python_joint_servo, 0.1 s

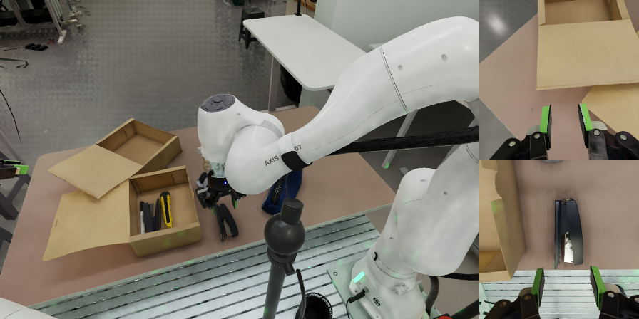R joints 49 -10 10 -138 2 129 58, 242 -7 108, 0 0 -100, 4 -100 0, 52. L joints -33 -46 58 -148 -5 140 74, 462 505 208, 49 -51 -70, -72 -69 0, 31. Camera -216 87 741, 69 -21 -69, -29 -96 0
right.servo_j([0.856, -0.178, 0.166, -2.416, 0.036, 2.256, 1.016])
right.gripper.move(0.052)
left.servo_j([-0.577, -0.810, 1.010, -2.592, -0.094, 2.446, 1.285])
left.gripper.move(0.031)

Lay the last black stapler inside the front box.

right.servo_j([0.846, -0.153, 0.163, -2.421, 0.031, 2.287, 0.997])
right.gripper.move(0.068)
left.gripper.move(0.030)
